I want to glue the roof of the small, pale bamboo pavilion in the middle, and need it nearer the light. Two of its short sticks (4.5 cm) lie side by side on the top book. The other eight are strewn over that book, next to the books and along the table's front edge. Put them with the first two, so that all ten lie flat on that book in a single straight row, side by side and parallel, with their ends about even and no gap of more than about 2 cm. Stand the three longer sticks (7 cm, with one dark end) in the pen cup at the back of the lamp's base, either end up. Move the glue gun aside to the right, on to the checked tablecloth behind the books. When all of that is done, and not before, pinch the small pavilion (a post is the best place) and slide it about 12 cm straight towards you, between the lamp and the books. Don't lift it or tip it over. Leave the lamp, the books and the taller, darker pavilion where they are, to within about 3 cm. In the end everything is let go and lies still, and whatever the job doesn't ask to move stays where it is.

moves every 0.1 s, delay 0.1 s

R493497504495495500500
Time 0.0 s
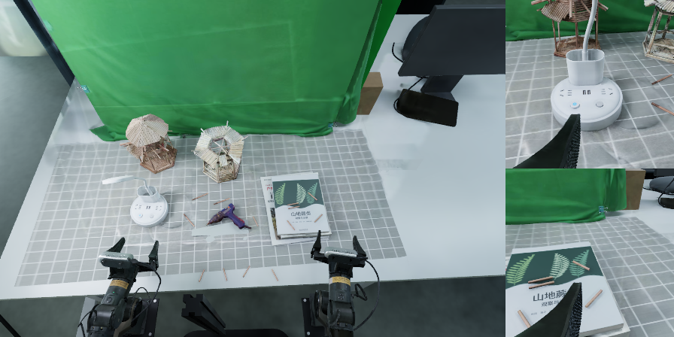C558 R569716323518520596598495482100 L418722322510528595599501489100

R485494508491491501500
R469489519482482500489
R456486527476476499489
R441490534472471497485
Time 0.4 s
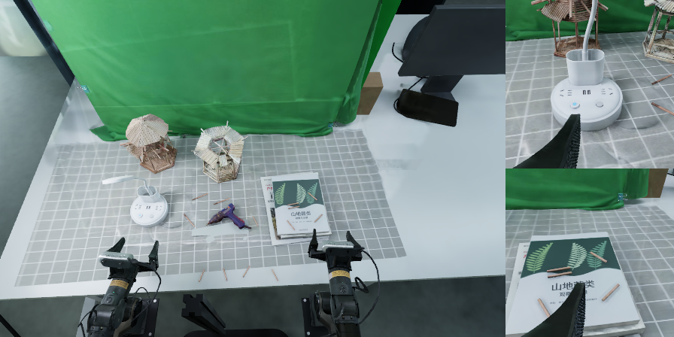C558 R563715327505533594600495497093 L418722322510528595599501489100

R433496537471469496491
R428507535473470494487
R425515532474471493491
R424524525477474492486
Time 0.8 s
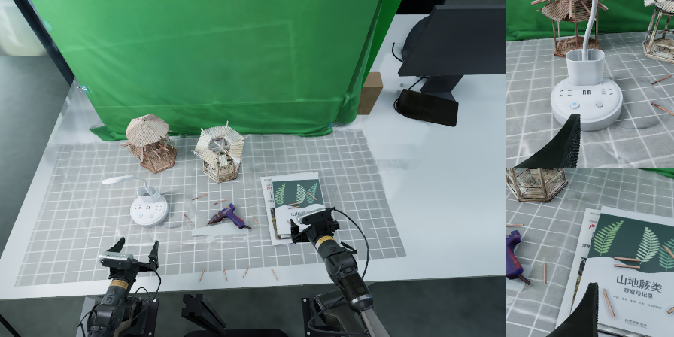C558 R538715339475565572593495537073 L418722322510528595599501489100

R425529520479475491490
R427536512481477491490
R428541508483478491495
R435544503485482492500
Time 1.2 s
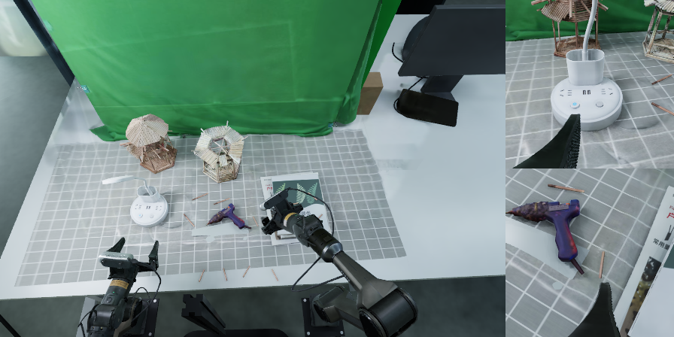C558 R517725344468581549581497559060 L418722322510528595599501489100

R442545501487484493500
R458538500491489495500
R471530501495493497500
R484516503498496499500
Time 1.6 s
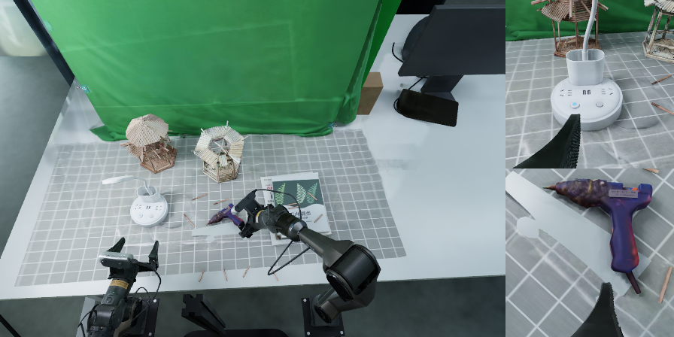C558 R499739343468589531570500572059 L418722322510528595599501489100

R491506505
R495500504
R496498504
R497498504
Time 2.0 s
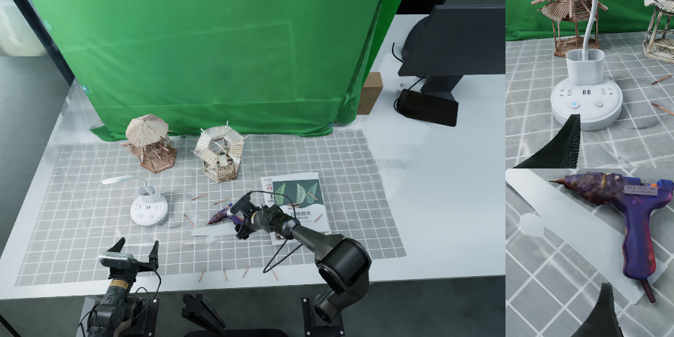C558 R497742343468590529568501573059 L418722322510528595599501489100

R497499504
R498499503
R499500502
hold
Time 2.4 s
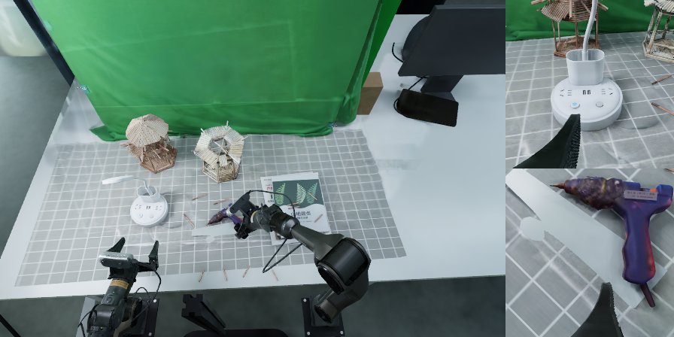C558 R496742344467590529568500574059 L418722322510528595599501489100

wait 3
R494505508
R488511516501499500500
R484520519
R484527518
